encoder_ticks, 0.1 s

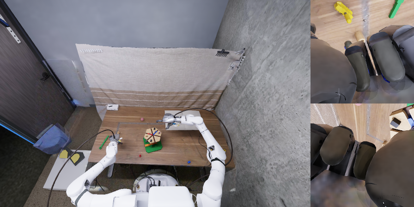R joints 7 -41 -52 -73 -40 54 14, 621 -25 280, 8 33 -94, -56 -77 -31, 92, tips -25 -114 238, -28 -220 239, 4 -138 136, 28 -137 128, 36 -151 114. L joints 45 81 36 -121 13 45 -14, 537 408 110, 2 1 -100, 85 52 2, 55, tips -61 137 223, -58 200 224, -24 140 124, -1 144 121, 16 150 113. Camera -42 73 1317, 67 -2 -74, -2 -100 1
2122,1581,1456,1216,1598,2662,2205,92,-25,-114,238,-28,-220,239,4,-138,136,28,-137,128,36,-151,114,2557,2971,2462,668,2198,2557,1887,55,-61,137,223,-58,200,224,-24,140,124,-1,144,121,16,150,113

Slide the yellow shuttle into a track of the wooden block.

2122,1581,1456,1216,1598,2662,2205,94,-25,-115,238,-28,-220,239,4,-138,136,28,-137,128,36,-151,114,2579,2980,2445,691,2172,2536,1909,58,-61,137,223,-58,199,224,-24,140,124,-1,144,121,16,150,113
